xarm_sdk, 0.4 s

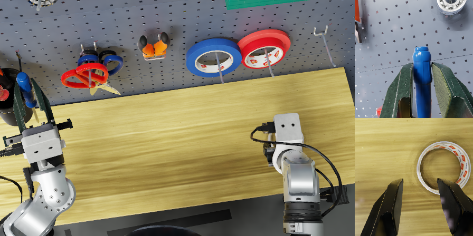R 336 -210 70, 51 8 -86, 15 -99 0, 37. L 320 236 402, 88 32 34, 40 -89 -20, 19. Camera 92 -8 1060, 28 2 -96, 6 -100 0
right.set_servo_cartesian([336.0, -209.9, 70.3, -179.9, -31.2, 8.8])
right.set_gripper_position(380)
left.set_servo_cartesian([320.0, 236.1, 401.9, -30.7, -66.6, -127.4])
left.set_gripper_position(198)

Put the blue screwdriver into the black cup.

right.set_servo_cartesian([336.1, -209.8, 70.1, -179.9, -31.3, 8.8])
left.set_servo_cartesian([365.3, 277.3, 421.9, -25.8, -61.5, -129.9])
left.set_gripper_position(0)
